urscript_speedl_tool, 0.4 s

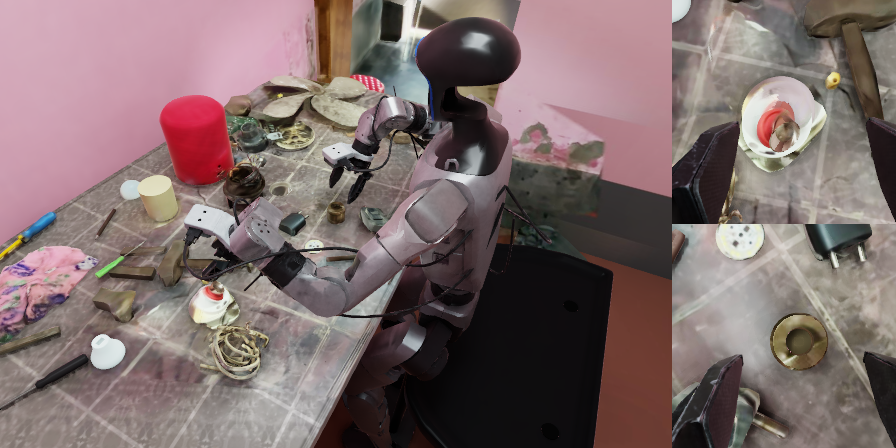R 13 691 825, -41 86 -29, -56 1 83, 63. L -220 638 562, -60 78 17, 24 -3 97, 63. Camera 769, 0 69 72, 100 0 0

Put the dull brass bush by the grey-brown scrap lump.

speedl(in_tool([-0.014, -0.001, 0.042, 0.00, 0.00, 0.00]), a=5) # right
rq_move(55) # right
speedl(in_tool([0.000, 0.000, 0.000, 0.00, 0.00, 0.00]), a=5) # left
rq_move(55) # left
